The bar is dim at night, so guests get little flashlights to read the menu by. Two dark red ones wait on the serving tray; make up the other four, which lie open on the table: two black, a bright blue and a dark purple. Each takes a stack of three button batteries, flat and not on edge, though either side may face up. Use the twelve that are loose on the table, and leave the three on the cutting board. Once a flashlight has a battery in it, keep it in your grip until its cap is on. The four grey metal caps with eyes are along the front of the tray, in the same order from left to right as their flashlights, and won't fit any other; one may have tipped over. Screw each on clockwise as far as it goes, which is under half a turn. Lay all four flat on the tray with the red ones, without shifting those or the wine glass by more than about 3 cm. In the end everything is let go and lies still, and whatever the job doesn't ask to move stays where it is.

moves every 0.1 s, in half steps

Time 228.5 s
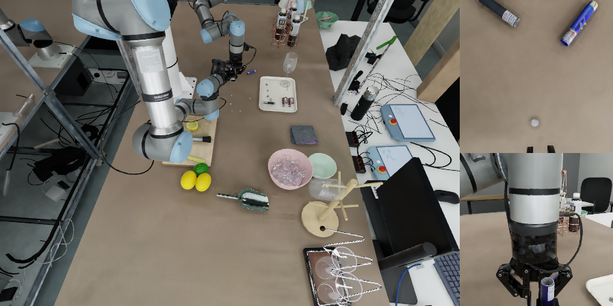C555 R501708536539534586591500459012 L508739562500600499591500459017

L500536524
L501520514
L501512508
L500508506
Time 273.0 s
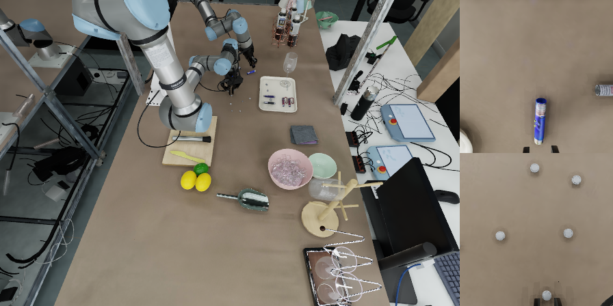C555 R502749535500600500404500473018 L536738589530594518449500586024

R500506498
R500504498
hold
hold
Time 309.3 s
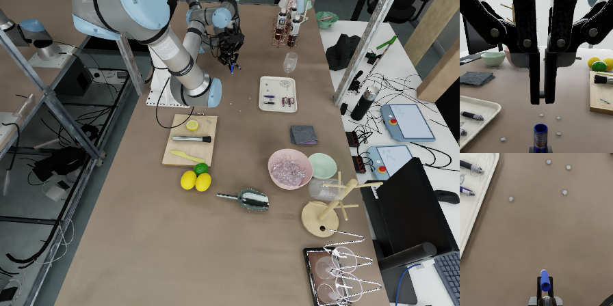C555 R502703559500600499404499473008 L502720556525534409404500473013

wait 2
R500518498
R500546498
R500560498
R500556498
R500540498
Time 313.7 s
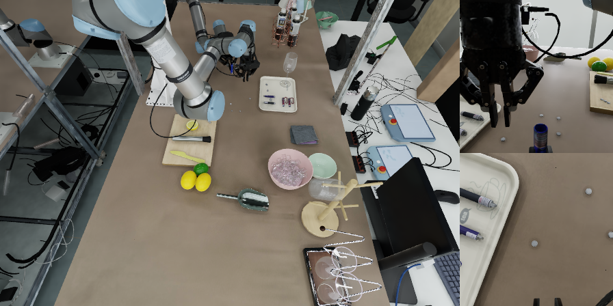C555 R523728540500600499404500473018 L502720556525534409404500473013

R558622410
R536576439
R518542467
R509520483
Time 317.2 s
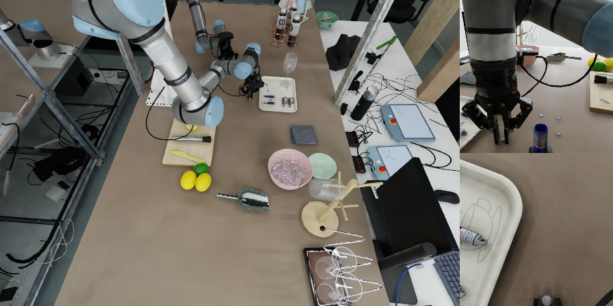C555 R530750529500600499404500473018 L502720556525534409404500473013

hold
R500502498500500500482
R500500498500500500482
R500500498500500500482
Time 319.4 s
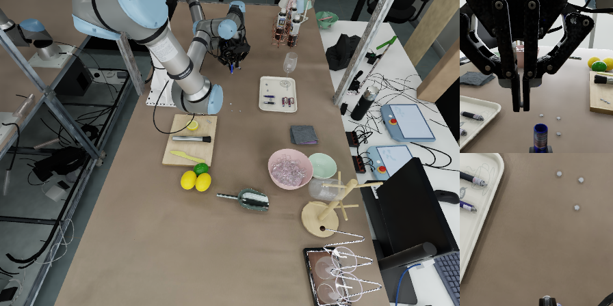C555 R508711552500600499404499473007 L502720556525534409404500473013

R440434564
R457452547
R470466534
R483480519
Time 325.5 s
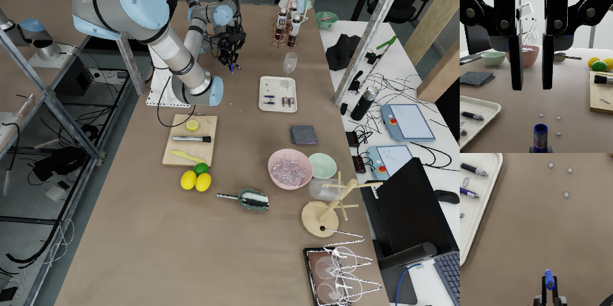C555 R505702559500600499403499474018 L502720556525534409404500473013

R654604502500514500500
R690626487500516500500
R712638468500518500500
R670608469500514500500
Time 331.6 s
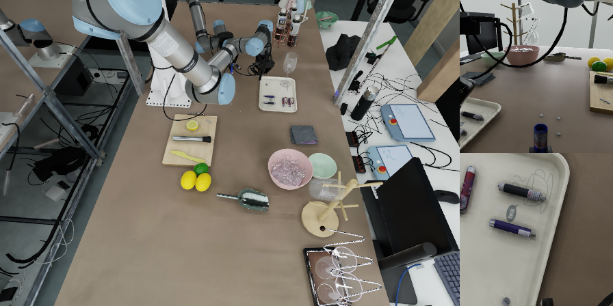C555 R543730549499600500401499484002 L502720556525534409404500473013

R387410520
R383410522498506500499
R369402525498506500499
R358396528498506500499
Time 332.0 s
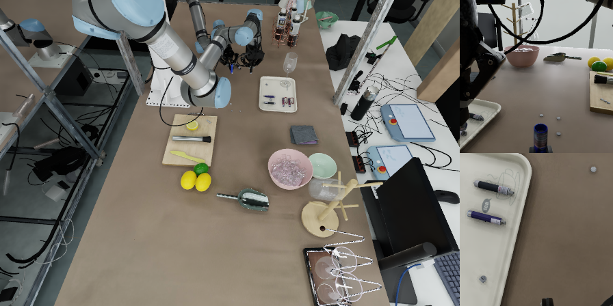C555 R529719552499600499401499486002 L502720556525534409404500473013

R352394530500506500499
R385418522
R385418522500506500499
R399430519
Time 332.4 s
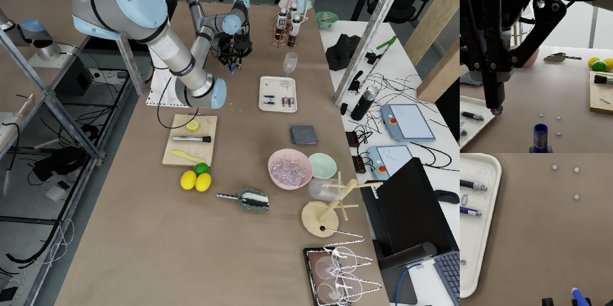C555 R513708555499600499401499489002 L502720556525534409404500473013

R403434516
R429448515
R453464509
R472480506
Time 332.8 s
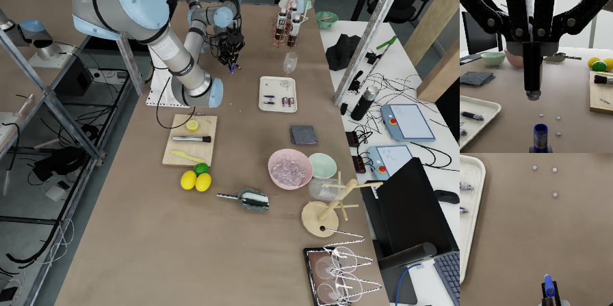C555 R504702557499600499401499490002 L502720556525534409404500473013

R486488503
R494494500
R498496500
hold
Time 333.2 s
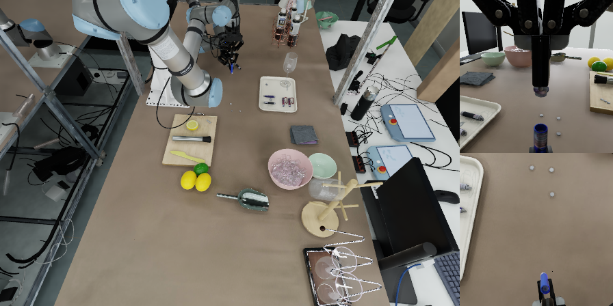C555 R502701557499600499401499490002 L502720556525534409404500473013

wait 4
R500518500
R502552500
R502570500
R500566498
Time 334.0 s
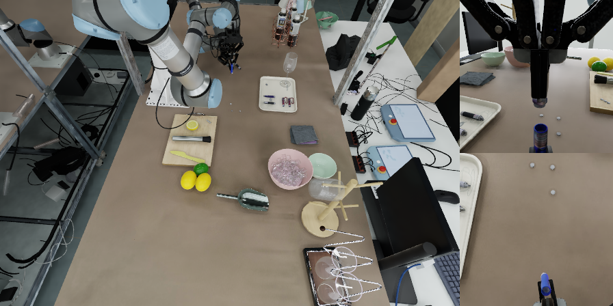C555 R503704557500600500401500490002 L502720556525534409404500473013

R500550498
R500530498
R500518498
R500512496
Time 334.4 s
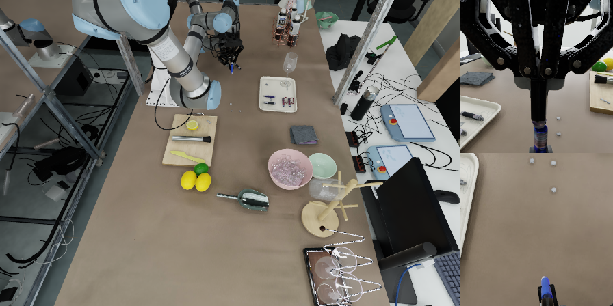C555 R503708558500600500401500490002 L502720556525534409404500473013

R500508496
R500506496
R500504498
hold
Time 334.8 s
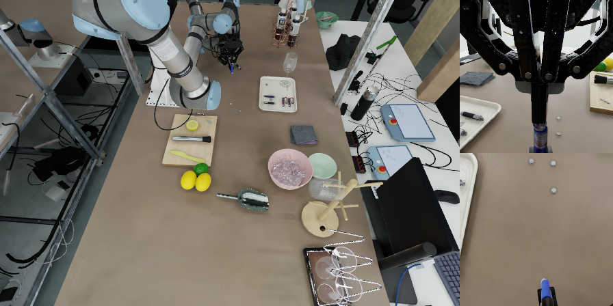C555 R503709557499600499401499490002 L502720556525534409404500473013

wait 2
R500502500
R500508500
R500510500
R500510500
R500508500
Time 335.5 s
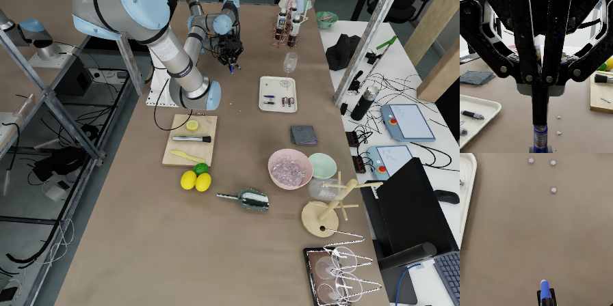C555 R503710557499600499401499490002 L503720557525534410404500473013

R500506500
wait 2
L500496498
L500496498
L500496498
L500496498
R500500500500516500499 L500496498
R500500500500530500499 L500496498
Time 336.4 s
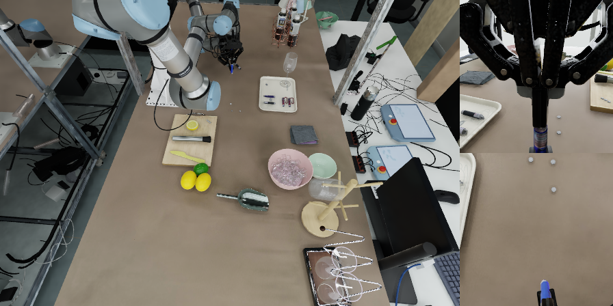C555 R503711557499600499400499490002 L503720557525534410404500473013

R500500500500560500499 L500496498
R500500500500584500499 L500496498
R500500500500602500499 L500496498
R500498500500612500499 L500496498
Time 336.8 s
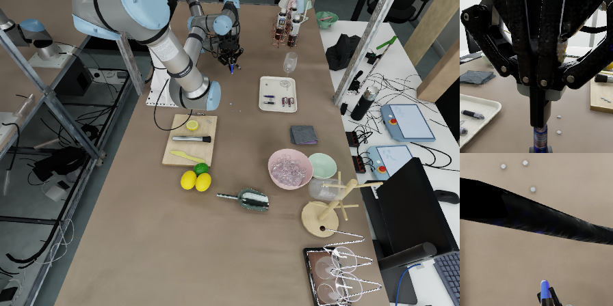C555 R503711557499600500401499516002 L503720557525535410404500473013

R500498500500618500499 L500496498
R500498500500622500499 L500496498
R500498500500624500499 L500496498
R500498500500624500499 L500496498
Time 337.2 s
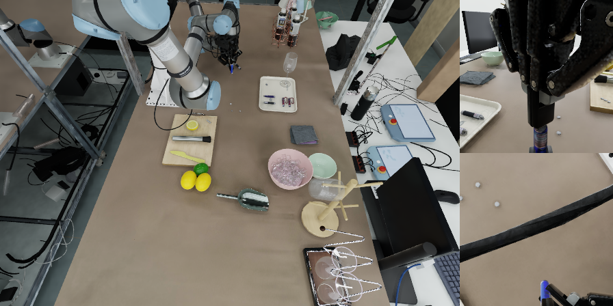C555 R502711557499600500421500561002 L503720557525534410404500473013

R500498500500624500499
R502498500500624500499
R502496500500624500499
R502496500500624502499
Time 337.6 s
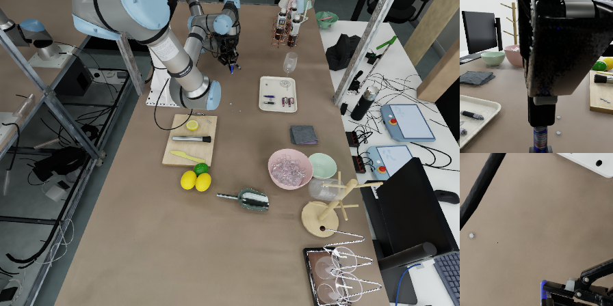C555 R502711557500600500468499595002 L502720557525534410404500473013

R502496500500624502499
R502496500500624502499
R502498500500624500499
R502498500500624500499
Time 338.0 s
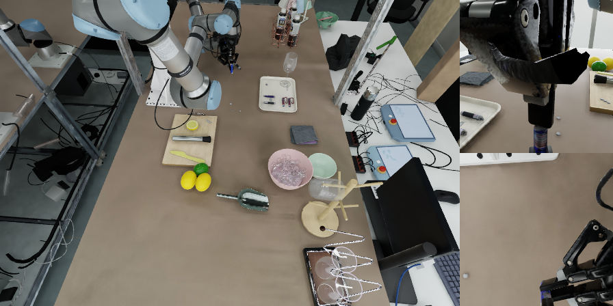C555 R502711557499600501519499598002 L502720556525534409404500473013

R502500500500624500499
R502500500500624500499
R500500500500500500499
R500500500500500500499
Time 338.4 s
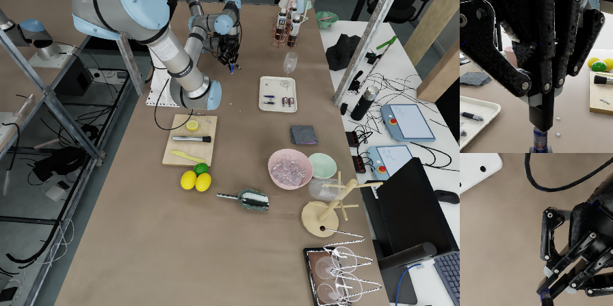C555 R502711557500600501559499581002 L502720556525534409404500473012

R500498500500476500499
R500496498500474500499
R500494498500484500499
R500492496500492500499
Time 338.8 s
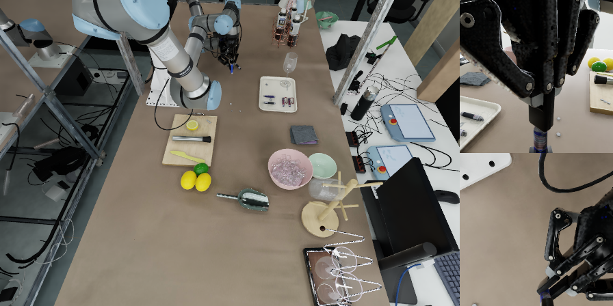C555 R502711557500600501551499586002 L502720556525534409404500473012

R500490498
R500492498
R500492498 L500504502
R500494500500512500499 L500504502
R500494500500524500499 L500506502
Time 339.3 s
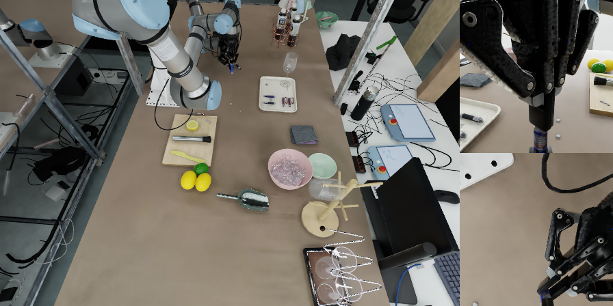C555 R502710557500600501551499586002 L502719556525533409404500473012

R500496500500536500499 L500506502
R500496500500544502499 L500506502
R500496500500536502499 L500506502
R500496500500526502499 L500506502
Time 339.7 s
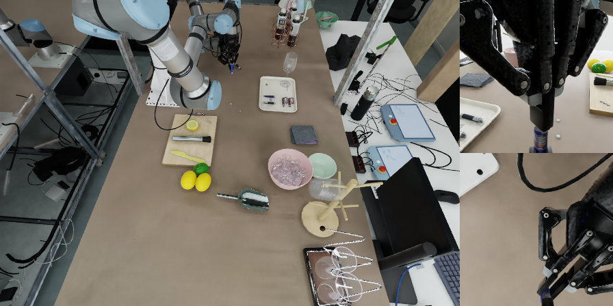C555 R502710557500600501563500577002 L502719556525533409404500473012

R500496500500516500498 L500506502
R500496500500508500498 L500506502
R500496500 L500506502
R500496500 L500506502
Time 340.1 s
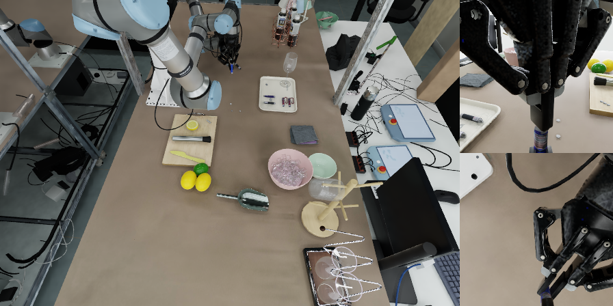C555 R502710557500600501567500574002 L502719556525533409404500473012

R500496500 L500506502
R500496500 L500506502
R500496502500500500516 L500506504
R500496502500500500516 L500506504
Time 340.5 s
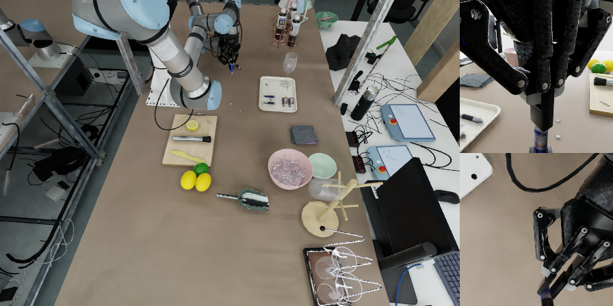C555 R502710557500600500567500574002 L502719556525533409404500473012

R500498502500500500516 L500506504
R500498502500500500516 L500506504
L500506502
L500506502
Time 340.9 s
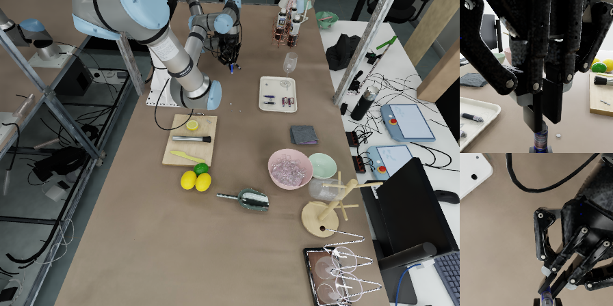C555 R502710557500600500568500574018 L503719556525534409404500473012

R500484502 L500504502
R502472500
R502446464
R503424428
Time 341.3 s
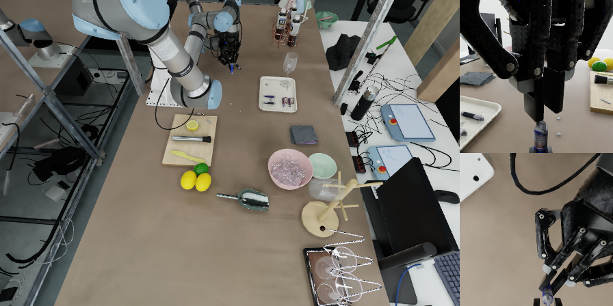C555 R502706556500600501567500574018 L503720556525534409404500473012

R503434430
R502456440
R501474462
R501488478
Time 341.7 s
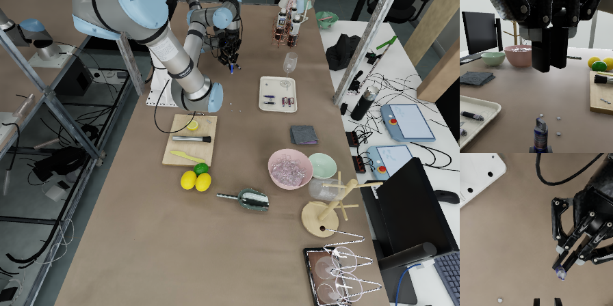C555 R502700549500600501567500574018 L503720556525534409404500473012

R501496488
R501500492
R500502494
hold
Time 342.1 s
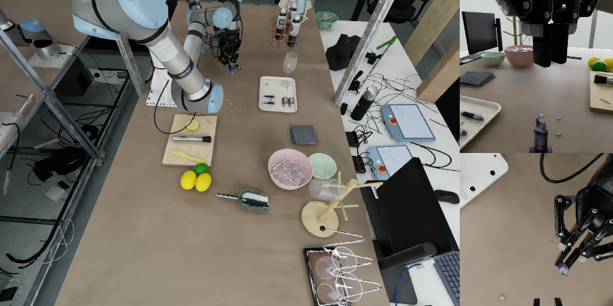C555 R502699548500600501567500574018 L503720556525534409404500473012

hold
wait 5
R500504500500496500500
R502508498500490500500
R502512494500482500500
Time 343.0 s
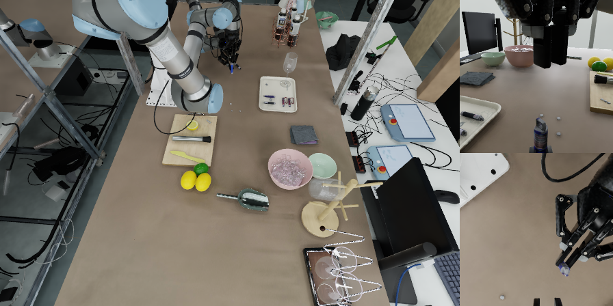C555 R502700548500600501566500575018 L503720556525534409404500473012

R503518490500474500500
R503524486502468500500
R505530482502460500500
R505534478502454500500
